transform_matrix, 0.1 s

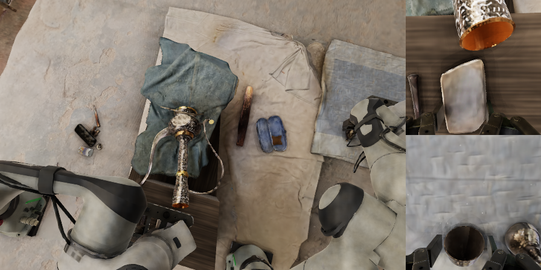R 634 -769 36, 0 0 -100, 0 -100 0, 65. L 97 -146 332, -1 1 -100, -1 -100 -1, 58. Camera 277 -207 1045, 16 5 -99, 27 -96 0
right matrix: 1.000 0.004 -0.002 0.634 0.004 -1.000 -0.005 -0.769 -0.002 0.005 -1.000 0.036; gripper: 0.065
left matrix: 1.000 -0.005 -0.011 0.097 -0.005 -1.000 0.005 -0.146 -0.011 -0.005 -1.000 0.332; gripper: 0.058

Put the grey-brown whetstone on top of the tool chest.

right matrix: 1.000 0.005 -0.003 0.636 0.005 -1.000 -0.002 -0.770 -0.003 0.002 -1.000 0.043
left matrix: 1.000 0.001 -0.002 0.095 0.001 -1.000 0.004 -0.148 -0.002 -0.004 -1.000 0.334; gripper: 0.070
